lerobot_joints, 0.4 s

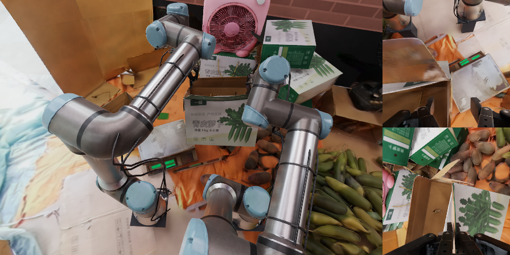R joints 70 -126 117 -110 -83 -118, 389 -189 584, 50 -6 -86, -85 -19 -48, 5. L joints 63 -86 80 -75 -100 -21, 461 86 543, -22 -8 -97, 8 99 -10, 61. Camera -195 43 1211, 54 0 -84, 4 -100 2
{"right_j1.pos": 70.3, "right_j2.pos": -126.1, "right_j3.pos": 116.5, "right_j4.pos": -110.1, "right_j5.pos": -83.3, "right_j6.pos": -117.9, "right_grip.pos": 6, "left_j1.pos": 63.0, "left_j2.pos": -86.2, "left_j3.pos": 80.3, "left_j4.pos": -74.7, "left_j5.pos": -100.0, "left_j6.pos": -20.7, "left_grip.pos": 69}

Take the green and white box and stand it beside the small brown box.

{"right_j1.pos": 70.5, "right_j2.pos": -126.2, "right_j3.pos": 116.5, "right_j4.pos": -110.3, "right_j5.pos": -83.4, "right_j6.pos": -117.7, "right_grip.pos": 0, "left_j1.pos": 62.6, "left_j2.pos": -86.3, "left_j3.pos": 81.6, "left_j4.pos": -75.8, "left_j5.pos": -99.9, "left_j6.pos": -20.9, "left_grip.pos": 69}
